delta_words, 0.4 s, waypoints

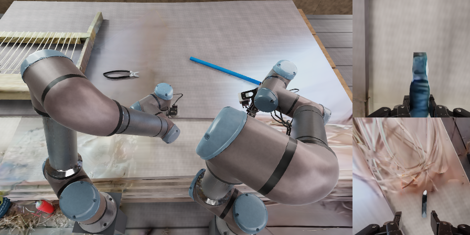R 351 821 559, -12 99 6, -46 0 -89, 47. L -75 988 576, -14 99 -1, 3 0 -100, 31. Camera 1063, 2 84 55, 100 -2 0

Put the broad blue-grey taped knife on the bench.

R right 0 tipaway 0 open 1 L right 3 down 51 near 19 tipaway 0 close 31
